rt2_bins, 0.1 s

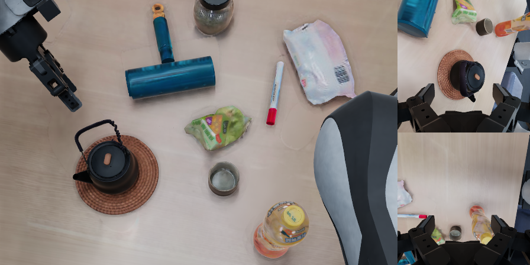R 332 -249 303, 0 -2 -100, -100 0 0, 85. L 442 225 142, -39 -58 -71, -60 -42 68, 85. Camera 118 -47 889, 36 6 -93, 15 -99 0

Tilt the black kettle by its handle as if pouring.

0 128 128 128 128 128 128 0 127 127 126 128 128 128 5
